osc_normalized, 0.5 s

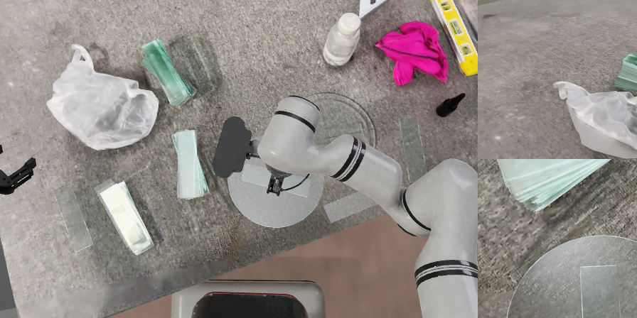R 322 -56 31, 0 0 -100, 97 -26 0, 27. L 333 426 137, 75 -28 -60, -36 -93 -2, 62. Camera 157 -1 880, 23 2 -97, 1 -100 -2

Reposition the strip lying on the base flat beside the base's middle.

[0.000, 0.004, -0.051, 0.000, 0.000, 0.000, 0.12, 0.000, 0.000, 0.000, 0.000, 0.000, 0.000, -1.00]
